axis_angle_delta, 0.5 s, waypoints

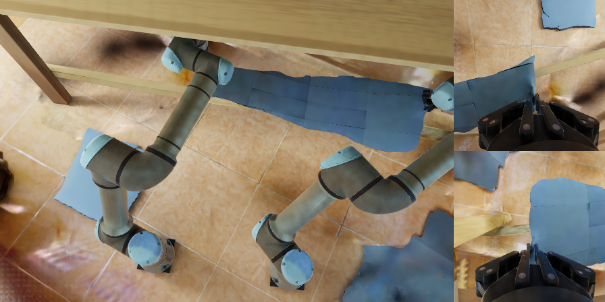R 624 -724 368, 14 -1 -99, 23 97 2, 11. L 695 158 370, 14 -1 -99, 36 93 4, 9. Camera -116 -36 1471, 39 5 -92, 12 -99 0

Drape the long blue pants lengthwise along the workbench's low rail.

right position: -0.1 0.0 -0.8; rotation: 0.12 0.99 0.00 1.8; gripper: 0.0
left position: -0.3 0.2 -1.0; rotation: -0.07 1.00 0.00 1.8; gripper: 0.0
